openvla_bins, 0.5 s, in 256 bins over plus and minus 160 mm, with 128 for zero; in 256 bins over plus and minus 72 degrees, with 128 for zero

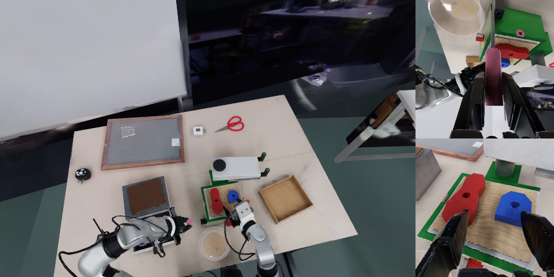R 93 253 938, -45 -44 78, 87 -41 27, 58. L -64 283 818, 54 18 82, -43 -78 46, 17. Camera 1067, 1 -50 -87

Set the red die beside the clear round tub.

107 131 129 131 129 132 180 128 128 127 128 128 128 0
